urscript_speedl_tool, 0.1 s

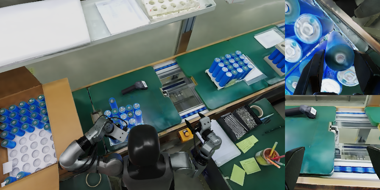R 271 903 345, -43 28 86, 90 3 44, 82. L -139 904 252, 25 97 0, -49 12 -86, 37. Camera 1059, -1 88 48, 100 1 0

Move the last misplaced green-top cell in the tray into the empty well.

speedl(in_tool([0.000, 0.000, 0.000, 0.00, 0.00, 0.00]), a=5) # right
rq_move(0) # right
speedl(in_tool([0.001, 0.007, 0.000, -0.09, 0.02, -0.04]), a=5) # left
rq_move(187) # left
